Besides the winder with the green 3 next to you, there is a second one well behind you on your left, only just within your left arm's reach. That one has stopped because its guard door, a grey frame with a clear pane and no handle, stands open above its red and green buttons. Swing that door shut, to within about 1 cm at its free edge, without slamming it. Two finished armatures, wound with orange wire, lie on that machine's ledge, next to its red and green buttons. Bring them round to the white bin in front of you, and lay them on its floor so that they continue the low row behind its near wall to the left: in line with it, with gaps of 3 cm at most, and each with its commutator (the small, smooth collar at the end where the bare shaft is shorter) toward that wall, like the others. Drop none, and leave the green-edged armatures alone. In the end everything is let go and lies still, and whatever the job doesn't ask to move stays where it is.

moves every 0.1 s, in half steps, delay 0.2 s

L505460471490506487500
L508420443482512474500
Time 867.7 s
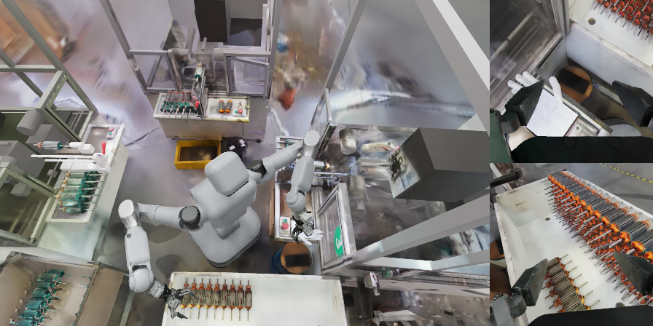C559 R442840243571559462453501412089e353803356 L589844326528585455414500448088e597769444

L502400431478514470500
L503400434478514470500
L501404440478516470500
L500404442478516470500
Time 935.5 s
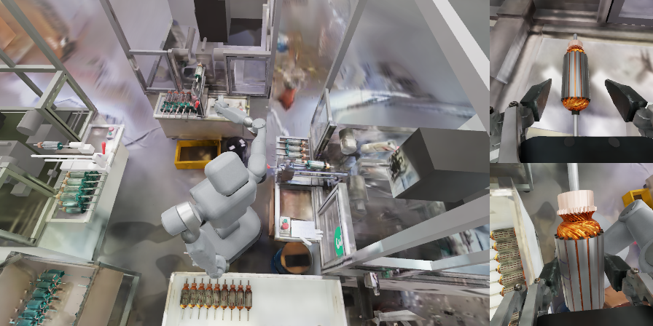C559 R444854309466589530513473595053e444705315 L454868609491567574600504508071e527799494

R503496467490496500490
R502496468490496500490
R500498470490494500490
R502498471492494501490
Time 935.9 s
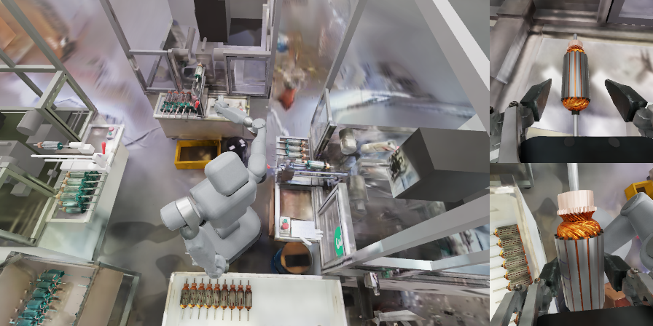C559 R446853308468591528515475596053e443704319 L454868609491567574600504508071e527799494

R501498473492496501490
R501498478493496502490
R500498487
R499500492
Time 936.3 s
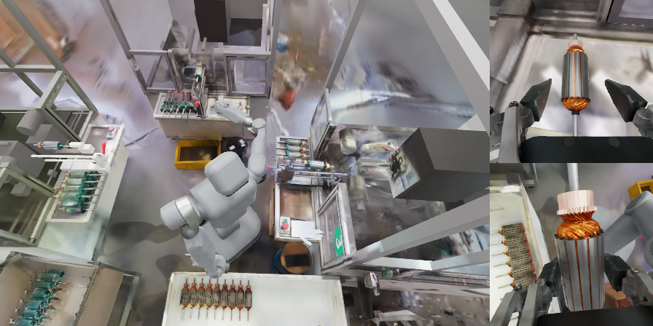C559 R446853306468591525513478597053e443703320 L454868609491567574600504508071e527799494

R499500494
hold
hold
hold
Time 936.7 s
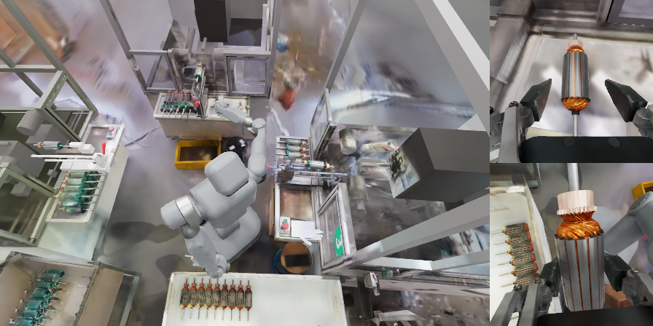C559 R446852305467591524512479597053e443703320 L454868609491567574600504508071e527799494

hold
R505502496498500499490e498500499
R522508484496500495490e502502491
R544516469493500490490e506506479
R569524452488500486490e508510466
R594530441486502482490e514514455
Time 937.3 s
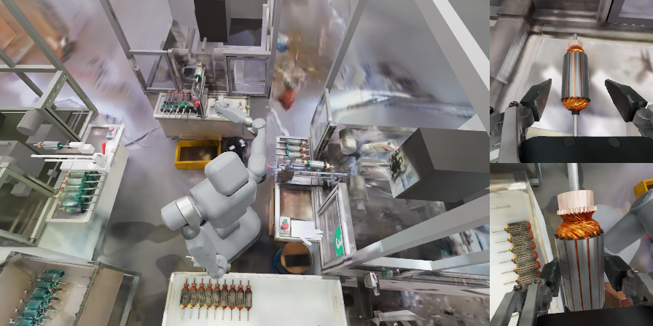C559 R448854302469592522512481597053e444704318 L454868609491567574600504508071e527799494

R614532434484504478490e519520446
R631534424481506475490e519524439
R645532423480508474490e521530433
R657530421481514473490e522536429
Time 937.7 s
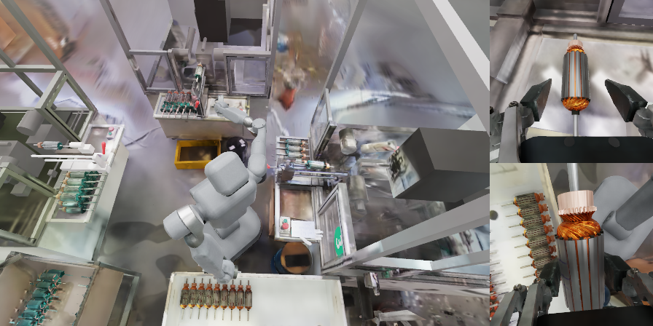C559 R468860290482598512514491599053e447707310 L454868609491567574600504508071e527799494

R662524420482518471490e520540427
R661520419482524471490e519546426
R655514423484530472490e519552426
R643510429488534476490e518556428
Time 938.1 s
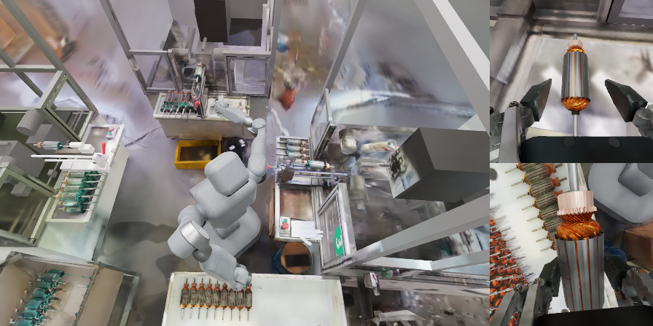C559 R498865273500600498526502597053e451714296 L454868609491567574600504508071e527799494

R628508432490540480490e514560430
R610506436493544482490e511562433
R590506445497544488490e508562440
R568506454502544491490e505562444
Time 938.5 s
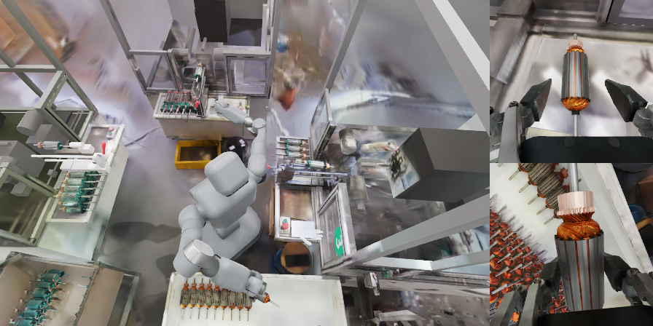C559 R522869260511599488551505586053e455725282 L454868609491567574600504508071e527799494

R552508462506544495490e502562448
R536508470508544499490e500558454
R524506478509540502490e499554462
R515504487510536503490e496548469
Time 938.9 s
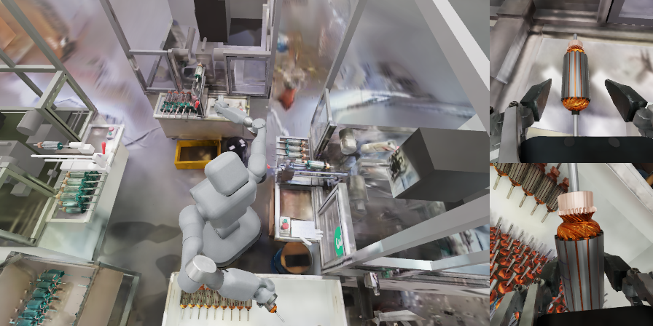C559 R532872252508599488576502565053e457737271 L454868609491567574600504508071e527799494

R510504493512530501490e495542474
R506502495509524502490e495534481
R505498496506518502490e495524486
R508494496504512501490e496514492
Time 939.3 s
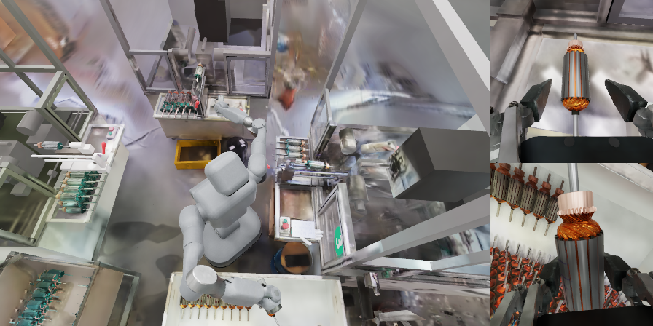C559 R533875251502600495589501546053e457747265 L454868609491567574600504508071e527799494

R509492495501506498490e497504498
R509490492
R508490493
R508490493
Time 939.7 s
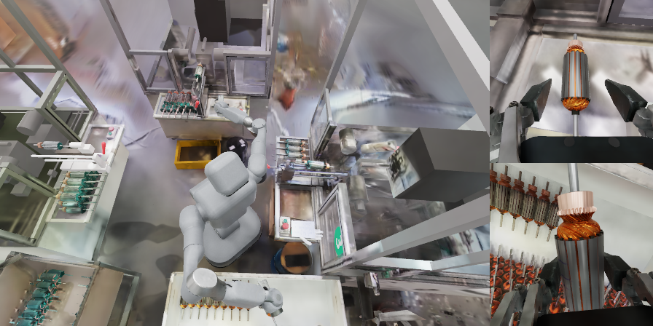C559 R533875251499600498591501540053e457750264 L454868609491567574600504508071e527799494

R506490495
R506492495
R504492495
R502496497
hold
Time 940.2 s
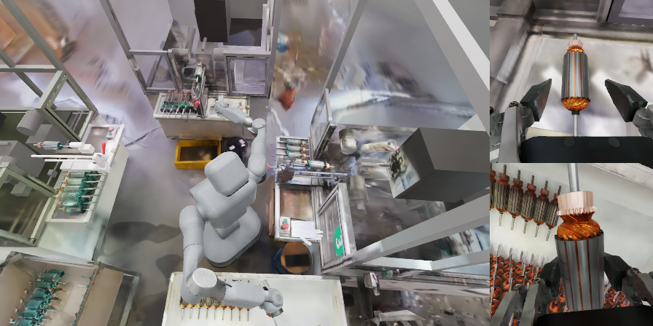C559 R533875251500600498592501540053e457750264 L454868609491567574600504508071e527799494

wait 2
R500512500
R499524502
R496532502
R492528504502498501490
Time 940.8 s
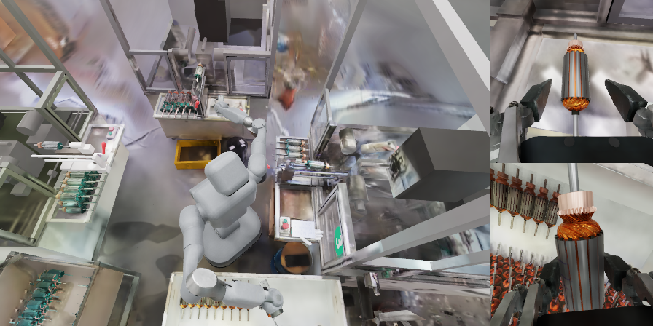C559 R534875250501600497592500540053e457750264 L454868609491567574600504508071e527799494

R493528502
R495532504503500500490
R493536502
R492536501503500502490
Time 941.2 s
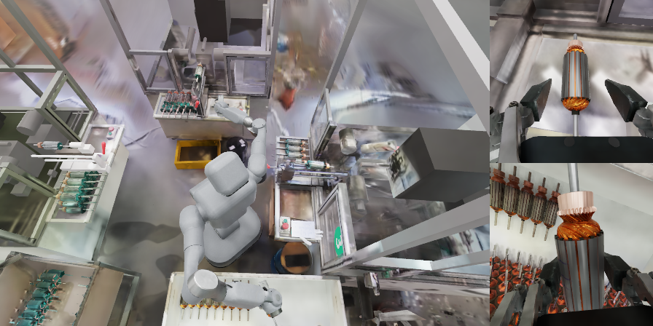C559 R534880251501600497592500540053e458753263 L454868609491567574600504508071e527799494

R492534501
R493536502
R495536504
R493536502
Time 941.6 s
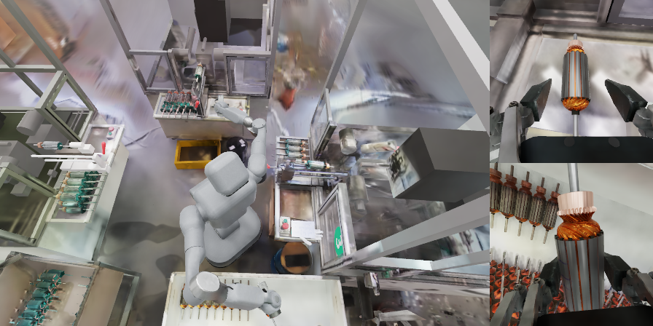C559 R533885250501600499592499540053e459756261 L454868609491567574600504508071e527799494

R493536502
R492536504
R492536504503500502490
R492536504
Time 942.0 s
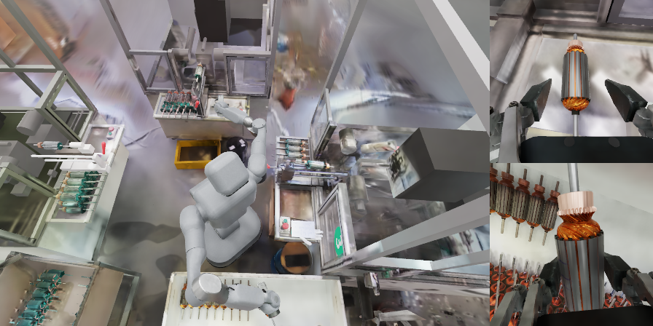C559 R532892250501600499592499540053e460760260 L454868609491567574600504508071e527799494

R492536504502502501490
R492536504500504500490
R492536504
R491536505500502503490
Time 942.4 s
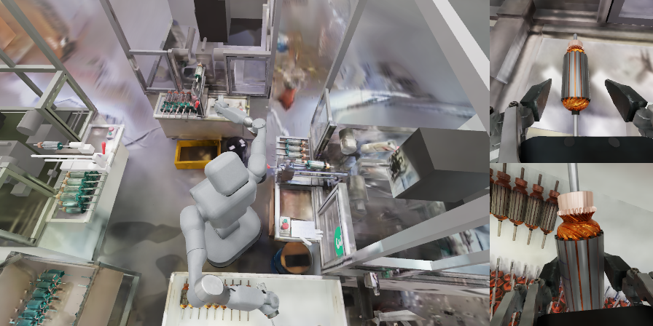C559 R532897250501600500592499539053e461763260 L454868609491567574600504508071e527799494

R491536505500504503490
R492536507
R492536507502502501490
R491536505502502501490
